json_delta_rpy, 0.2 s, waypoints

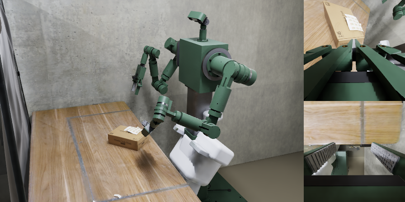R 317 -439 156, 31 0 -95, -2 -100 -1, 85. L 436 183 123, -8 -79 -60, -85 -26 45, 0. Camera 937 1681 897, -32 -88 -34, -94 34 0

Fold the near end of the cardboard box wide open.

{"left": {"position": {"x": -4.7, "y": -30.8, "z": -9.8}, "rotation": {"roll": -3.0, "pitch": 0.4, "yaw": -2.5}}}
